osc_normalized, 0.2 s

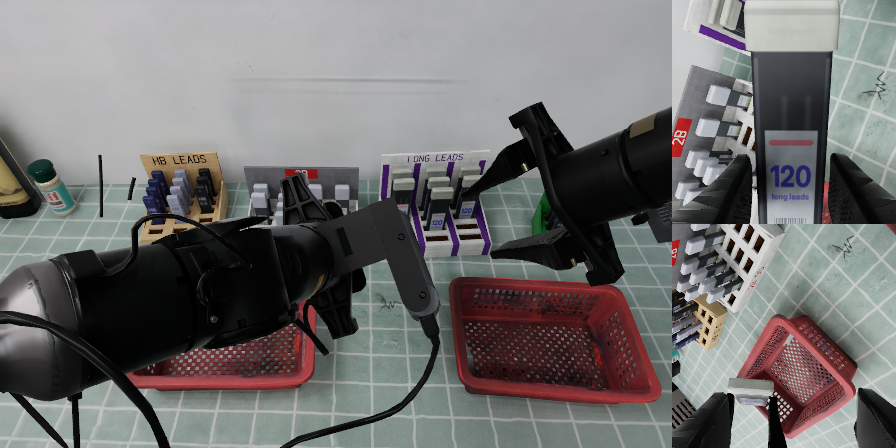R 297 -111 260, 37 53 -77, -67 -42 -61, 52. L 316 25 201, 68 -27 -68, -73 -31 -61, 30. Camera 18 26 553, 68 1 -73, 0 -100 -2

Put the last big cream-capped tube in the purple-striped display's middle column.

[0.012, 0.020, 0.004, 0.025, 0.024, -0.033, -0.06, -0.052, -0.065, 0.037, -0.070, -0.022, -0.037, 0.78]
